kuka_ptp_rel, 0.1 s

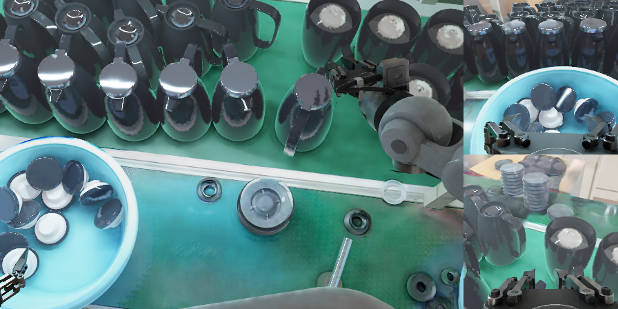R joints 31 9 -81 117 102 -17 33, 567 -313 274, 77 8 -63, 12 -99 1, 27. L joints 116 -68 -73 -135 -23 33 31, 304 350 231, 80 -18 -57, -25 -97 -4, 89. Camera 109 -38 1087, 34 -5 -94, -14 -99 0

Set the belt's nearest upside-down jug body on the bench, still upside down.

R: PTP_REL {A1 -4.63, A2 0.37, A3 5.12, A4 -0.52, A5 1.64, A6 0.47, A7 2.95}
R: GRIP(26.7)
